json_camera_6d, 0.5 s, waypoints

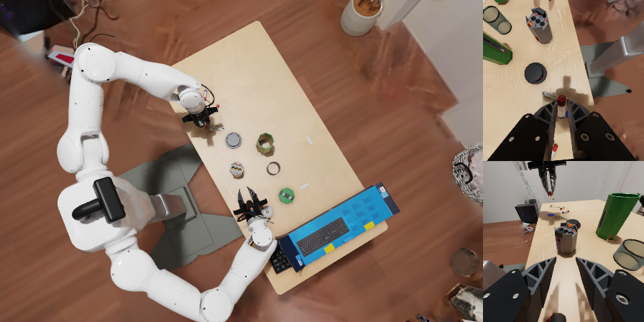R 11 132 1332, -30 -73 61, 94 -35 5, 36. L -157 -156 1314, 13 38 91, -95 31 1, 13. Camera 1407, 0 -14 -99
{"right": {"position": [0.011, 0.132, 1.332], "rotation": [-0.175, -0.590, -0.788, 0.937, -0.345, 0.051], "gripper": 0.036}, "left": {"position": [-0.157, -0.156, 1.314], "rotation": [0.279, 0.870, -0.406, -0.951, 0.309, 0.008], "gripper": 0.013}}

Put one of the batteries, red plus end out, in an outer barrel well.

{"right": {"position": [0.011, 0.132, 1.332], "rotation": [-0.173, -0.590, -0.789, 0.938, -0.344, 0.052], "gripper": 0.035}, "left": {"position": [-0.044, -0.018, 1.269], "rotation": [0.239, 0.473, -0.848, -0.908, 0.419, -0.022], "gripper": 0.000}}
